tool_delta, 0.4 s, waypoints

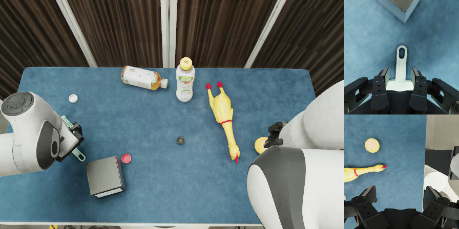R 224 574 113, -1 100 -3, -3 -3 -100, 85. L -340 827 224, -1 100 -3, -65 -3 -76, 40. Camera 873, 0 92 38, 100 0 0

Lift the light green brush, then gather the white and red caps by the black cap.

L498502514503499503500
